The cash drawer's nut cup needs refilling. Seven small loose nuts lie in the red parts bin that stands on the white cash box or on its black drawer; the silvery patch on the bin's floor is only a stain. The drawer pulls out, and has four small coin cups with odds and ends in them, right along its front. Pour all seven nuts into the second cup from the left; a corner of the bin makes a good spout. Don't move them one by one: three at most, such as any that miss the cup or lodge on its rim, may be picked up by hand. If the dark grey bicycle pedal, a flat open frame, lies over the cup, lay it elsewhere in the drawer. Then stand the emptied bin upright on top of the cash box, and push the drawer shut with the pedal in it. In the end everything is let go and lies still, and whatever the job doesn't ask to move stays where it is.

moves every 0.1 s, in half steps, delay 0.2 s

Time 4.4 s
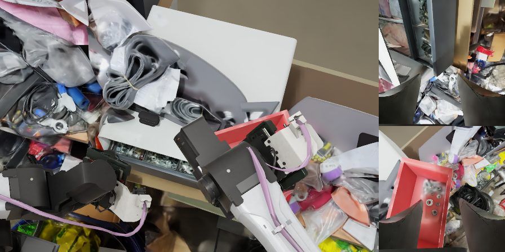C565 R537695332567553552554515417055 L458733342546572551476566429055

hold
R500520500500508500490 L513508508
R500538500502518499490 L527518516
R500536500502518499494 L517520513
R501536502506518500500 L512522515
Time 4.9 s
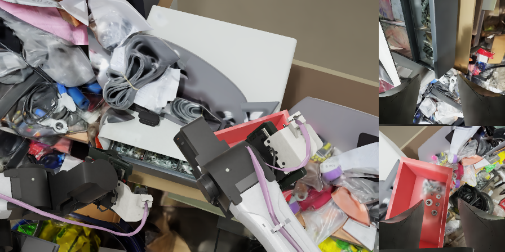C565 R537697332568553551553513416048 L460734343548571551477567429055

R503530501509518501500 L512518517
R504530501508518499500 L512524517
R503520503508512499500 L504518511
R503516503508510499500 L502516510
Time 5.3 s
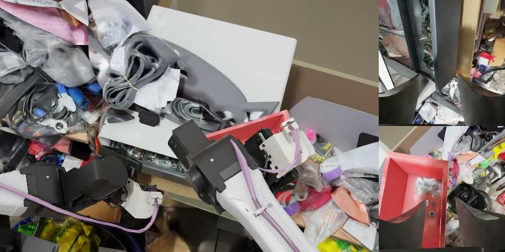C565 R537703332572553544545512412045 L464737345548571551477567429055

R503514503508508497500 L502516510
R504518501505508496500 L502518512
R504518501505506496500 L502520510
R504516501505506496500 L500518511
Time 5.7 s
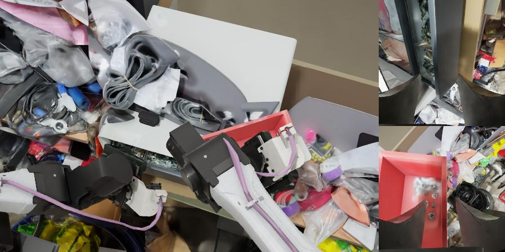C565 R537706332574552542541513410045 L466739347548571551477567429055

R504516501505506496500 L500520511
R503512503506504498500 L496516508
R503506501504504499500 L495512504
L494508502
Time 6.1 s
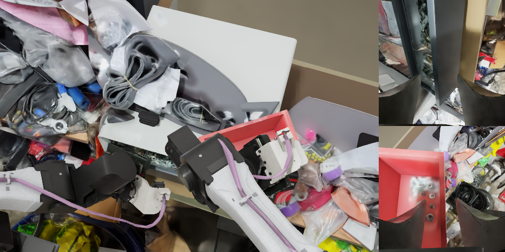C565 R537709331576551540539513409045 L467741348548571551477567429055

R503500503 L495506504
L495506504
L495506504
L495504504
